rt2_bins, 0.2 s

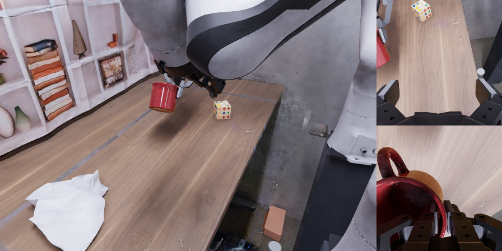R 550 -43 183, -10 59 -80, -93 -34 -14, 8. L 402 144 293, 5 -67 -74, -99 7 -14, 85. Camera 178 663 516, 37 -79 -49, -91 -42 0

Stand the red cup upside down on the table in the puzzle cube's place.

0 120 116 143 155 135 122 255 141 112 124 102 125 123 0
